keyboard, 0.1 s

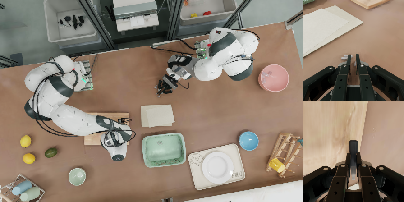R -210 1316 -39, -6 82 58, -13 -58 81, 12. L 55 1357 163, -62 50 -60, -73 -7 68, 12. Camera 1380, 0 100 8, 100 0 0

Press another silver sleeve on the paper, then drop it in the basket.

R> x12 L> x1
